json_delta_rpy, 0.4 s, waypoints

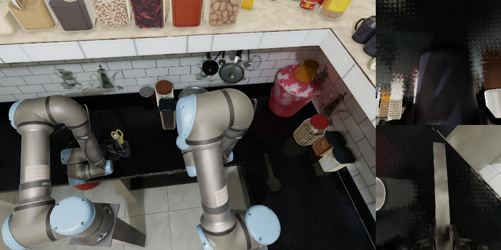R 438 -156 131, 32 -39 -86, -77 42 -48, 18. L 441 338 70, 43 -76 -48, 87 50 0, 73. Camera -103 -50 1199, 55 0 -84, 4 -100 3

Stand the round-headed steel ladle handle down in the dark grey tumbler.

{"right": {"position": {"x": 38.1, "y": 100.1, "z": 12.1}, "rotation": {"roll": 14.1, "pitch": -8.5, "yaw": -0.1}, "grip": 0.00}, "left": {"position": {"x": 0.2, "y": 0.1, "z": 0.1}, "rotation": {"roll": 0.1, "pitch": -0.1, "yaw": 0.0}, "grip": 0.38}}
